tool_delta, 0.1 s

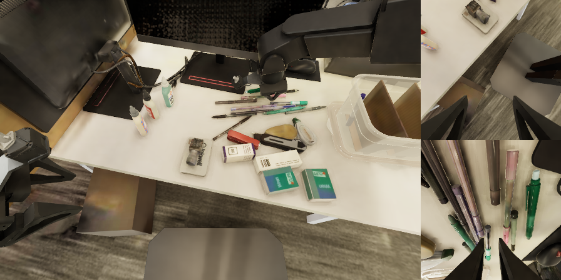R 189 424 404, 30 95 13, 0 -13 99, 18. L -217 291 73, 43 87 24, 49 0 -87, 56. Base. Camera 461, 0 87 50, 100 0 0

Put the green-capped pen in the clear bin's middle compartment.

R500500502500500500499 L500500500500500500501 B500500500
